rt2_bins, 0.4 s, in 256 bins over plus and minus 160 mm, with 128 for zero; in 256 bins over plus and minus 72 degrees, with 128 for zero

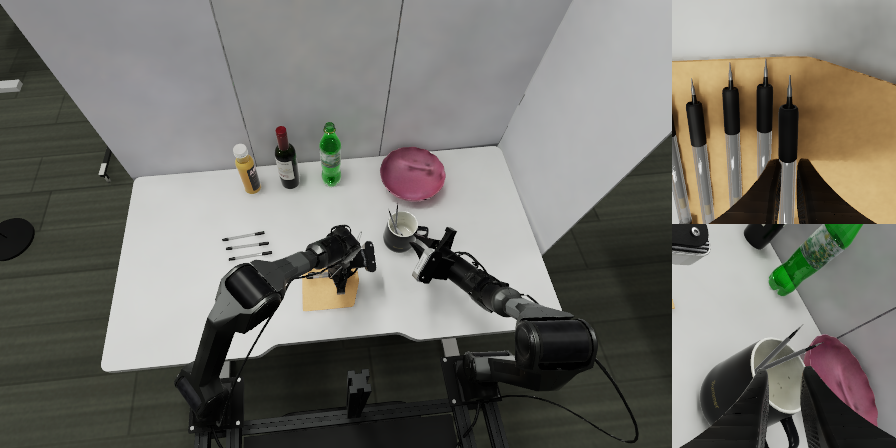R 305 -203 164, 78 51 -36, 60 -45 66, 17. L 284 -3 42, 8 8 -99, -100 1 -8, 8. Camera -133 16 1063, 49 -2 -87, -8 -100 -2

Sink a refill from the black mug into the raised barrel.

0 130 124 113 131 135 129 211 129 127 128 127 128 128 255
